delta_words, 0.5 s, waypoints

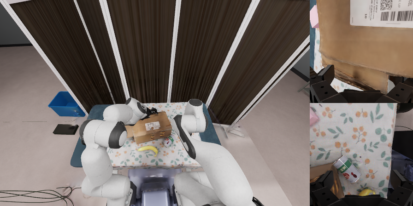R 213 827 432, 0 100 -1, 4 -1 -100, 85. L -28 965 675, 57 81 14, -78 59 -20, 85. Camera 1141, -1 76 66, 100 2 0

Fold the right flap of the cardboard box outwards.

L right 17 up 17 away 8 ccw 1
